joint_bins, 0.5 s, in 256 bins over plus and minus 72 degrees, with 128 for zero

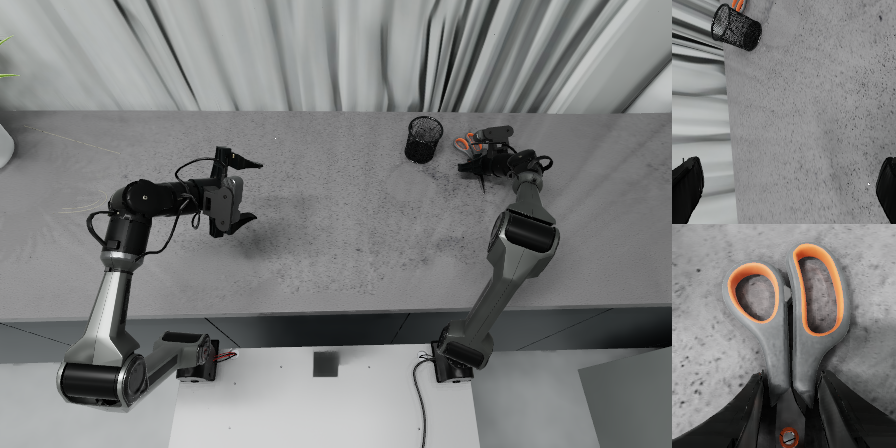R joints -26 115 -83 45 36 -67, 500 -413 12, 66 15 -74, 18 -98 -3, 28. L joints -6 64 -70 -41 67 115, 261 137 234, 44 -68 -58, -68 17 -71, 98. Camera -153 -30 887, 46 0 -89, 0 -100 0

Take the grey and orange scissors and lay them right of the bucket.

128 128 128 128 128 128 0 128 128 128 128 128 128 254
